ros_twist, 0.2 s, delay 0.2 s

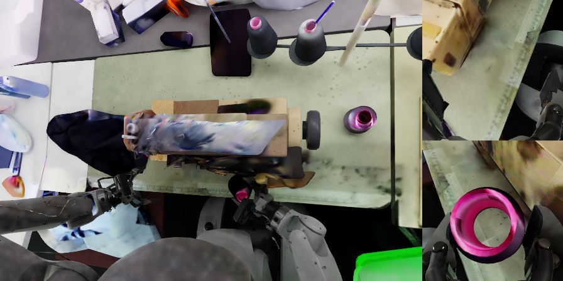R 197 -26 81, 47 83 -29, 88 -46 10, 78. L 199 269 125, 35 -77 -54, -91 -41 0, 108. Camera 305 -196 947, 5 30 -95, 2 -95 -30

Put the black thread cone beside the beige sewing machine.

right_twist: {linear: {x: 0.008, y: 0.116, z: -0.010}, angular: {x: -0.04, y: -0.13, z: 0.24}}
right_gripper: {position: 0.048}
left_twist: {linear: {x: 0.000, y: 0.000, z: 0.000}, angular: {x: 0.00, y: 0.00, z: 0.00}}
left_gripper: {position: 0.108}
